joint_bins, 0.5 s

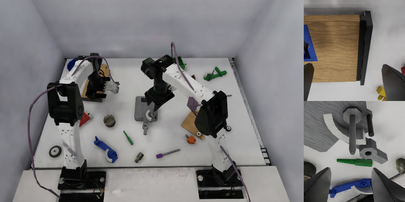R joints 39 126 124 -89 -1 92, 303 -12 144, -2 0 -100, -80 -60 1, 44. L joints -5 129 109 -70 0 91, 440 306 57, 1 0 -100, -99 11 -1, 74. Camera -109 9 852, 53 -2 -85, -2 -100 1

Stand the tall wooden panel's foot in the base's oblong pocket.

128 128 128 128 128 128 122 128 133 117 145 129 128 204
